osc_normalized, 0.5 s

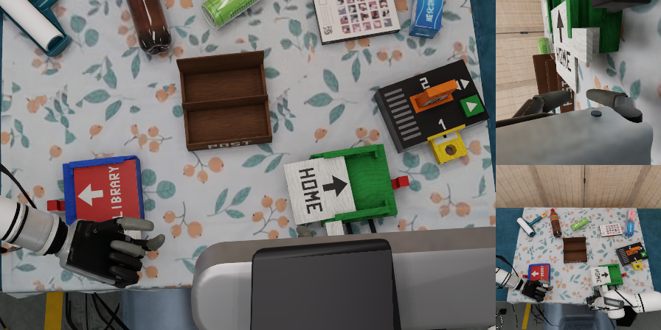R 279 -104 58, 93 4 -37, -37 -1 -93, 18, tips -9 82 126, -7 124 133, -14 92 79, -32 91 75, -51 96 71. L 287 124 191, 19 -94 28, -43 -34 -84, 23, tips -3 73 134, -2 121 141, 8 87 85, 26 89 81, 44 95 78. Camera 203 -7 1102, 19 -1 -98, -8 -100 0

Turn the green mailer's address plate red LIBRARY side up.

[0.000, -0.005, 0.001, -0.003, 0.004, -0.004, 0.48, 0.000, 0.000, 0.000, 0.000, 0.000, 0.000, 0.000, 0.000, 0.000, 0.000, 0.000, 0.000, 0.000, 0.000, 0.000, -0.032, -0.063, 0.032, -0.103, 0.146, 0.113, 0.58, 0.000, 0.000, 0.000, 0.000, 0.000, 0.000, 0.000, 0.000, 0.000, 0.000, 0.000, 0.000, 0.000, 0.000, 0.000]
